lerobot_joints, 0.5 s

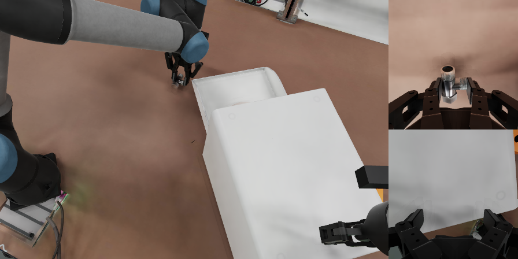R joints -203 -117 117 -88 -90 17, 141 -239 322, -3 -2 -100, 39 -92 1, 85. L joints -168 -56 93 -107 -103 -31, 505 278 42, -41 1 -91, -3 -100 0, 34. Camera -1 -1 832, 39 18 -90, 41 -91 0
{"right_j1.pos": -203.2, "right_j2.pos": -116.8, "right_j3.pos": 116.7, "right_j4.pos": -88.1, "right_j5.pos": -89.9, "right_j6.pos": 16.6, "right_grip.pos": 100, "left_j1.pos": -168.4, "left_j2.pos": -55.7, "left_j3.pos": 93.3, "left_j4.pos": -106.9, "left_j5.pos": -102.9, "left_j6.pos": -30.6, "left_grip.pos": 40}

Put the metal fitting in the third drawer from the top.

{"right_j1.pos": -203.2, "right_j2.pos": -116.8, "right_j3.pos": 116.7, "right_j4.pos": -88.1, "right_j5.pos": -89.9, "right_j6.pos": 16.6, "right_grip.pos": 100, "left_j1.pos": -172.8, "left_j2.pos": -57.5, "left_j3.pos": 80.1, "left_j4.pos": -89.0, "left_j5.pos": -98.0, "left_j6.pos": -18.1, "left_grip.pos": 0}
